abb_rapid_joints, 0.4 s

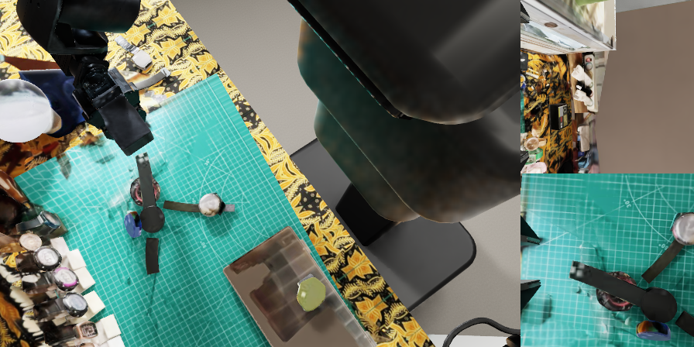R joints -18 -79 68 -132 4 48 43, 224 -328 89, -2 5 -100, 100 1 -2, 34. L joints 70 11 7 -150 9 3 -2, 262 234 294, 96 -13 -23, -14 -99 -1, 107. Camera 227 83 830, -18 -26 -95, -82 58 0
T_ROB_R: MoveAbsJ [-18.0,-78.8,67.9,-131.5,4.3,48.4,42.7], vmax, fine, tool0;
T_ROB_R: g_MoveTo 34.0;
T_ROB_L: MoveAbsJ [69.8,11.2,7.5,-150.3,9.5,3.2,-1.9], vmax, fine, tool0;
T_ROB_L: g_MoveTo 106.6;

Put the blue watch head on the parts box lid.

T_ROB_R: MoveAbsJ [-21.3,-64.1,67.5,-130.8,14.8,63.1,53.6], vmax, fine, tool0;
T_ROB_R: g_MoveTo 33.2;
